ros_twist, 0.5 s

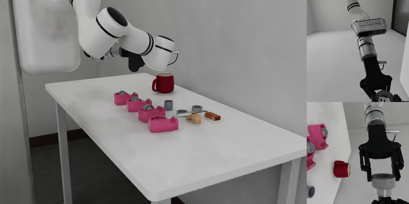R 399 -44 242, 47 86 -18, 9 15 98, 3. L 355 -18 241, 38 -92 3, -2 -4 -100, 41. Camera -184 -1149 440, 42 86 -29, 90 -44 0

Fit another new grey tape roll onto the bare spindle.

right_twist: {linear: {x: -0.013, y: 0.003, z: -0.002}, angular: {x: 0.00, y: 0.00, z: 0.00}}
right_gripper: {position: 0.000}
left_twist: {linear: {x: 0.000, y: 0.001, z: -0.001}, angular: {x: 0.00, y: 0.00, z: 0.00}}
left_gripper: {position: 0.000}
